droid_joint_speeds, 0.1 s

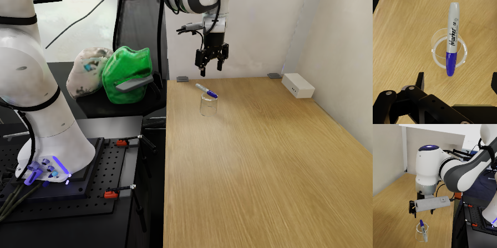R joints 28 13 0 -122 -2 134 87, 501 268 191, 0 -1 -100, 85 52 -1, 87. Camera 338 -456 529, 7 77 -63, 100 -9 -1

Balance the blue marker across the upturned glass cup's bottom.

[-0.02, -0.01, 0.01, -0.01, 0.00, 0.00, -0.01, 0.00]
